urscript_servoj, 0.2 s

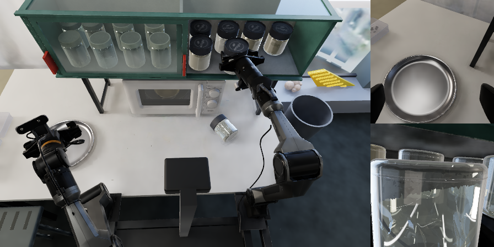R joints 6 83 -70 72 6 106, 466 -208 372, 96 22 -17, -23 97 -3, 84. L joints 38 31 -44 0 50 0, 165 406 289, 71 45 -55, 55 -84 1, 98. Camera -197 -5 918, 54 -3 -84, -1 -100 2
servoj([0.1040, 1.4528, -1.2244, 1.2525, 0.1027, 1.8449]) # right
rq_move(39) # right
servoj([0.6600, 0.5450, -0.7637, 0.0019, 0.8757, -0.0023]) # left
rq_move(2) # left

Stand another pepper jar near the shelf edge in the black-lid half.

servoj([0.1214, 1.5617, -1.3145, 1.3188, 0.0770, 1.8107]) # right
rq_move(142) # right
rq_move(0) # left
